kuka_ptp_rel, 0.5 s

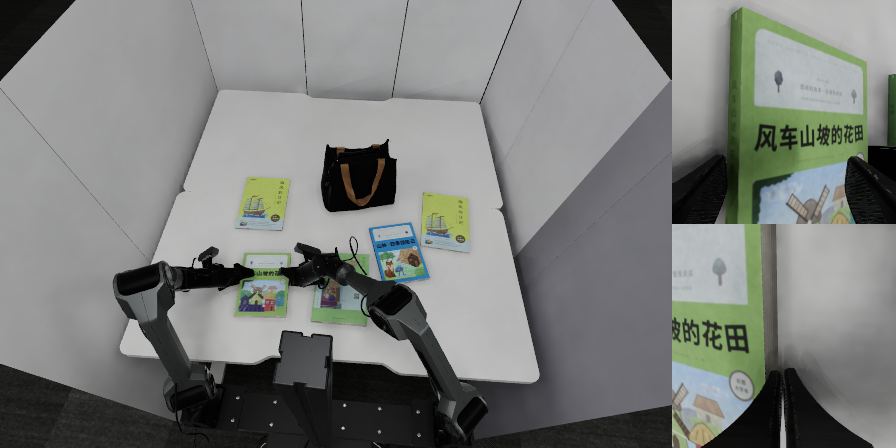R joints 46 143 -106 28 33 22, 360 142 13, 11 52 -85, 6 -85 -52, 0. L joints 25 117 -47 -79 49 80, 355 291 35, 41 -62 -67, 4 -72 69, 66. Camera -127 -21 1084, 56 3 -83, 8 -100 1

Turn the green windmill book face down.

R: PTP_REL {A1 0.51, A2 0.32, A3 -0.78, A4 -0.39, A5 0.04, A6 0.70}
L: PTP_REL {A1 -0.35, A2 0.65, A3 -0.26, A4 -0.56, A5 1.78, A6 0.96}
L: GRIP(65.4)
